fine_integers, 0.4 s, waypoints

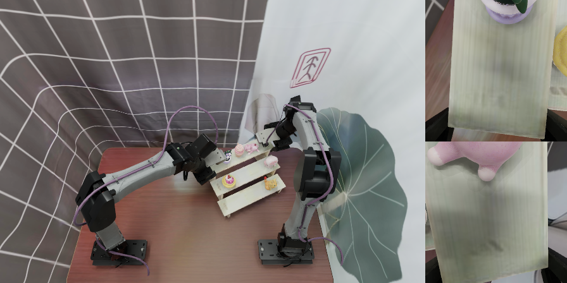R 396 -278 161, 9 34 -94, 92 34 21, 66. L 271 -17 170, 28 -29 -91, -86 -49 -10, 67. Camera -122 -48 994, 53 1 -85, 0 -100 -1
39593,-27836,16116,-16670,-24746,-5096,6643,27138,-1703,16963,25514,-15159,6055,6678

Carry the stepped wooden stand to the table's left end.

39097,-26854,21784,-16901,-24715,-5168,2615,27159,-397,22351,25272,-15411,6237,2542
